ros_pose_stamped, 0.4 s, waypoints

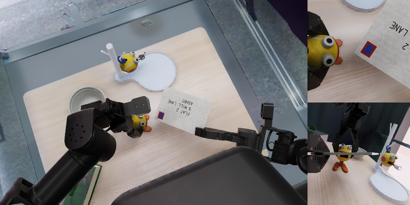R 181 -171 128, 54 79 -27, 15 -41 -90, 4. L 299 7 61, -5 -31 -95, -98 21 -2, 56. Camera 146 8 904, 23 -10 -97, -38 -92 0
right_pose: {position: {x: 0.1806, y: -0.1706, z: 0.1281}, orientation: {x: -0.791, y: 0.096, z: -0.278, w: 0.536}}
right_gripper: {position: 0.0044}
left_pose: {position: {x: 0.2993, y: 0.0071, z: 0.0606}, orientation: {x: 0.619, y: -0.769, z: 0.107, w: 0.116}}
left_gripper: {position: 0.0559}

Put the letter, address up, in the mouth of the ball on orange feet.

right_pose: {position: {x: 0.1788, y: -0.1578, z: 0.1288}, orientation: {x: -0.784, y: 0.161, z: -0.244, w: 0.547}}
right_gripper: {position: 0.0000}
left_pose: {position: {x: 0.2964, y: 0.0080, z: 0.0576}, orientation: {x: 0.619, y: -0.769, z: 0.104, w: 0.118}}
left_gripper: {position: 0.0398}
